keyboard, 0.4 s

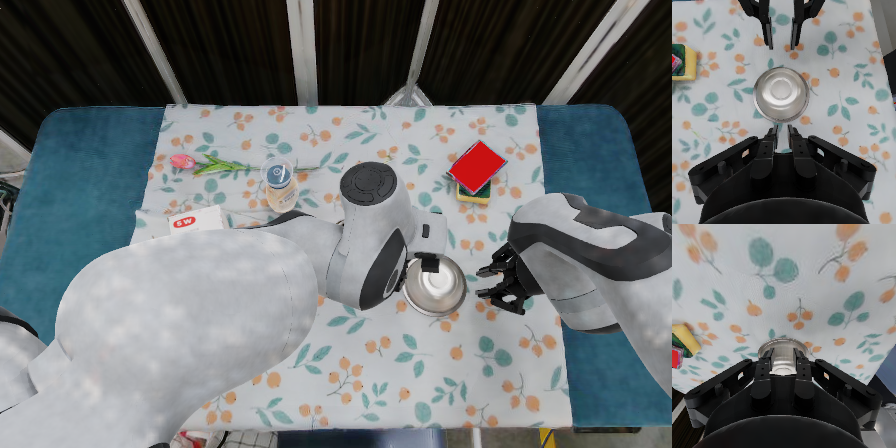R 290 772 193, -39 92 7, -16 0 -99, 30. L 131 765 218, 27 96 -5, -16 -1 -99, 16. Camera 843, 1 93 37, 100 -1 0

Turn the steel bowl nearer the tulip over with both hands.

L> f1
